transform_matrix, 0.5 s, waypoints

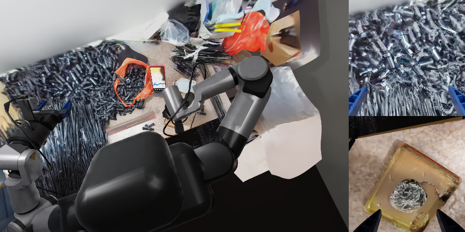R 230 -168 58, 0 0 -100, 16 99 0, 68. L 436 310 232, 77 -24 -59, -29 -96 0, 102. Camera 102 -119 875, 15 -5 -99, -35 -94 -1
right matrix: -0.987 0.161 0.005 0.230 0.161 0.987 0.001 -0.168 -0.005 0.002 -1.000 0.058; gripper: 0.068
left matrix: 0.561 -0.295 0.774 0.436 -0.176 -0.956 -0.237 0.310 0.809 -0.003 -0.588 0.232; gripper: 0.102

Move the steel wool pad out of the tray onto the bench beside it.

right matrix: -0.987 0.160 -0.001 0.228 0.160 0.987 0.003 -0.168 0.001 0.002 -1.000 0.020
